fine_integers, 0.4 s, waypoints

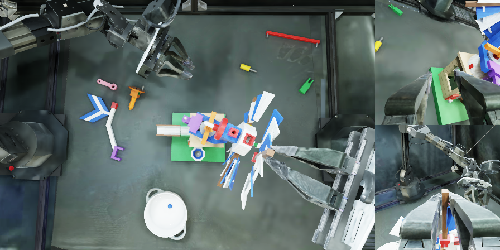R -9 -111 399, 40 91 -7, 91 -41 -8, 7. L 178 6 172, -38 -85 -36, -85 18 49, 28. Camera 2 -4 694, 9 2 -100, 1 -100 -2
-945,-11113,39881,-15941,-9495,-14089,747,17812,556,17230,14743,-12936,3910,2759

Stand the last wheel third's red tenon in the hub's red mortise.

1225,-11241,41555,-14659,-9581,-15099,0,17805,559,17221,14744,-12939,3900,2820
